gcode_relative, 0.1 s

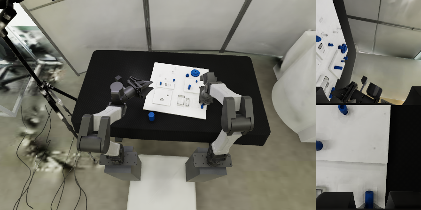R 328 -229 24, 34 -4 -94, -11 -99 0, 11. L 340 78 203, 70 -71 -10, 15 0 99, 44. Camera -175 28 955, 47 2 -88, 2 -100 -1

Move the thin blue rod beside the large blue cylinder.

T1 G91 G1 X0.1 Y2.9 Z8.6 A0.1 B0.4 C0.0 S0.0
T2 G91 G1 X0.0 Y0.0 Z0.0 A0.0 B0.2 C0.0 S44.1
